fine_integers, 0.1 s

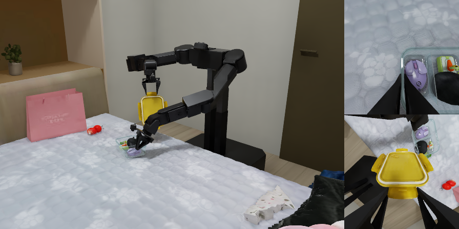R 411 -126 282, 16 20 -97, 79 -62 0, 62. L 674 28 58, 56 -20 -81, -33 -94 0, 6. Camera 1700 1211 818, -70 -63 -34, -67 74 0
41132,-12562,28215,-27028,-13170,-3515,6185,67444,2831,5751,28487,-4805,9337,621

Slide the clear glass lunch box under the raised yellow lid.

41124,-12566,28188,-27040,-13173,-3515,2081,65215,4268,5765,28158,-5651,9231,0
